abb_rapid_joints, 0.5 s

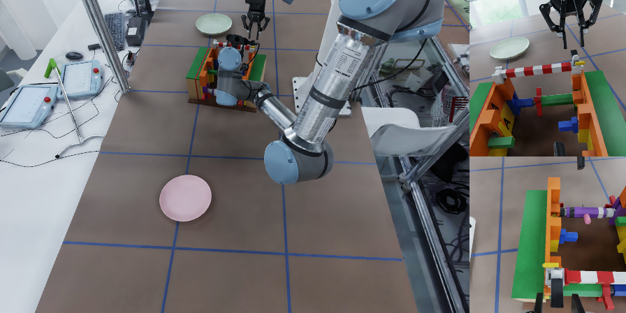R joints 33 -81 123 -58 116 -1, 340 -173 219, 8 51 -85, 98 -18 -1, 35. L joints -39 -119 -93 -154 -129 8, 424 55 224, -2 -75 -66, -98 15 -14, 0. Camera 377 1112 1026, 3 -58 -82, -100 -4 0
T_ROB_R: MoveAbsJ [33.0,-81.3,122.7,-57.7,116.5,-1.1], vmax, fine, tool0;
T_ROB_R: g_MoveTo 34.5;
T_ROB_L: MoveAbsJ [-39.4,-119.3,-93.4,-154.1,-129.1,8.5], vmax, fine, tool0;
T_ROB_L: g_MoveTo 0.0;

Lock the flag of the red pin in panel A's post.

T_ROB_R: MoveAbsJ [35.4,-83.3,126.9,-60.1,118.8,-1.9], vmax, fine, tool0;
T_ROB_R: g_MoveTo 34.3;
T_ROB_L: MoveAbsJ [-41.5,-117.2,-90.4,-160.4,-130.1,8.6], vmax, fine, tool0;
